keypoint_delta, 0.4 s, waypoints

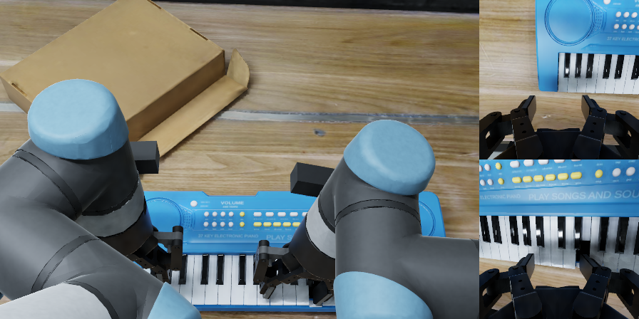R 67 746 357, -24 97 1, 97 24 -3, 57. L -126 702 355, 3 100 0, 100 -3 2, 57. Camera 794, 0 80 60, 100 0 0

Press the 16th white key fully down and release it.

R531484498495500500503502499 L500500500504500500496500499
